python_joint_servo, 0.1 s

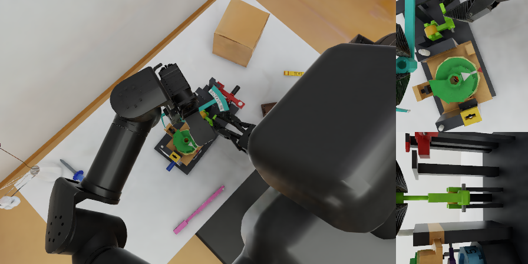R joints -19 -35 108 -90 151 37 79, 259 -79 172, 93 13 -34, -13 99 0, 14. L joints -51 25 -73 -99 -38 -36 -93, 321 4 248, 1 0 -100, 24 97 0, 20. Camera 140 119 1049, 14 -14 -98, -70 -71 0
right.servo_j([-0.337, -0.602, 1.888, -1.565, 2.629, 0.651, 1.381])
right.gripper.move(0.014)
left.servo_j([-0.890, 0.429, -1.281, -1.731, -0.669, -0.629, -1.620])
left.gripper.move(0.020)

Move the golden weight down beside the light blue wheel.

right.gripper.move(0.000)
left.servo_j([-0.920, 0.383, -1.372, -1.685, -0.701, -0.577, -1.550])
left.gripper.move(0.001)
